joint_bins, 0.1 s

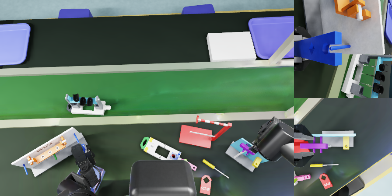R joints -70 -93 82 -131 148 -73 -56, 270 -433 221, -10 8 -99, -79 60 13, 27. L joints 38 55 -21 -121 62 -8 59, 280 372 61, 66 38 -65, 46 -89 -5, 29. Camera 76 23 1252, 38 2 -92, 1 -100 -2

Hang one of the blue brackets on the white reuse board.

128 128 128 128 128 128 128 66 127 127 129 128 134 130 129 0
